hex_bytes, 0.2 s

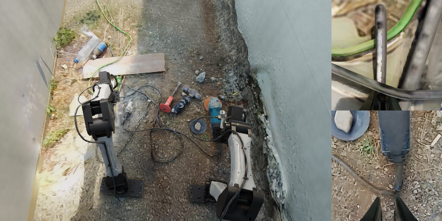R 263 849 320, 2 97 25, 100 0 -8, 15. L -309 981 599, -10 96 28, 99 5 15, 10. Camera 1001, 1 88 48, 100 -1 0

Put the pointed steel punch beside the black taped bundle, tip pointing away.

80980E7FD801808802D97802810800800800800FFF
